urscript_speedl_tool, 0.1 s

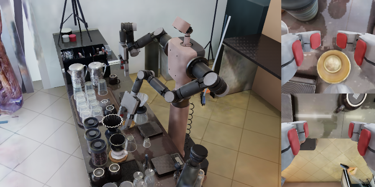R -141 1123 1982, 1 100 3, -34 -3 94, 105. L -141 1228 1366, -35 91 -22, -53 0 85, 24. Camera 1266, 0 56 83, 100 0 0

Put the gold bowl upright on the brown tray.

speedl(in_tool([0.000, 0.000, 0.000, 0.00, 0.00, 0.00]), a=5) # right
rq_move(2) # right
speedl(in_tool([-0.051, 0.000, -0.024, -0.07, -0.29, 0.04]), a=5) # left
rq_move(99) # left
